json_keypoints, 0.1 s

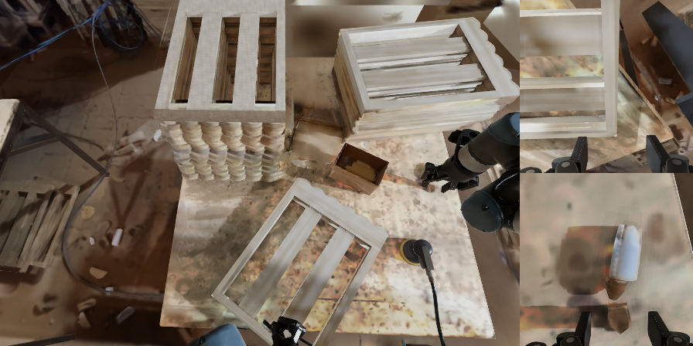R 529 -295 21, 0 0 -100, -31 -95 0, 52. L 126 217 159, 28 41 -87, -82 57 0, 53. Camera 193 206 832, 41 3 -91, 3 -100 -2
{"right": {"points": [528.2, -295.6, 140.8, 539.7, -260.8, 21.0, 517.3, -329.4, 20.6]}, "left": {"points": [92.2, 168.1, 263.0, 96.6, 238.1, 159.1, 156.1, 196.6, 159.0]}}

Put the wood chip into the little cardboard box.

{"right": {"points": [528.3, -295.7, 134.5, 539.7, -261.2, 14.7, 517.5, -329.3, 14.3]}, "left": {"points": [92.3, 168.1, 262.9, 96.7, 238.2, 159.0, 156.1, 196.7, 158.9]}}
